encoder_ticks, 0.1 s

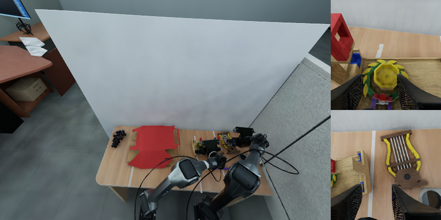R joints -41 101 -82 25 60 -50, 364 -351 160, 48 11 -87, 4 -99 -10, 40. L joints -64 125 -88 60 60 -107, 367 -172 75, 75 18 -64, 22 -98 -2, 46. Camera -120 79 924, 69 3 -72, 8 -100 3
1586,3198,1114,2332,2726,1484,40,1316,3475,1047,2727,2726,827,46

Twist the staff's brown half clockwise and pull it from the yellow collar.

1604,3173,1163,2307,2695,1585,40,1304,3380,1147,2697,2695,850,46
